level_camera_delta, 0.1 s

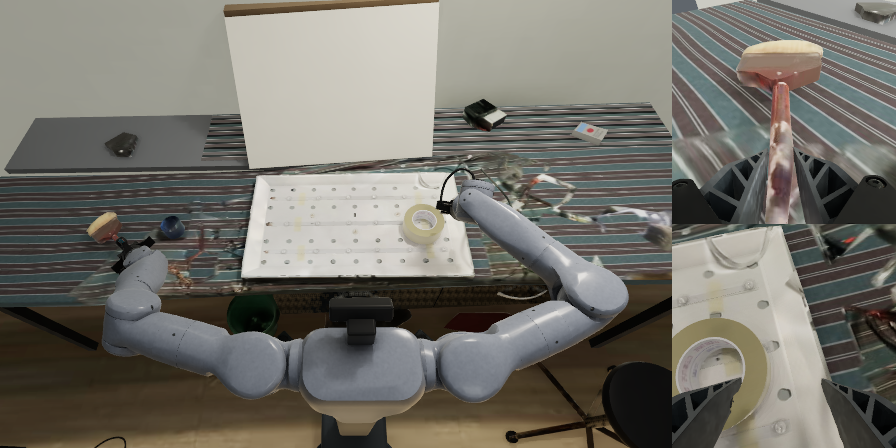R 344 980 655, 12 88 45, 96 0 -26, 53. L -714 1090 602, -65 56 52, 62 1 78, 17. Camera 1131, -2 84 54, 100 3 0

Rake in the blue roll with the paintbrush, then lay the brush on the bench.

R500500500500500500500 L498530498501498499483
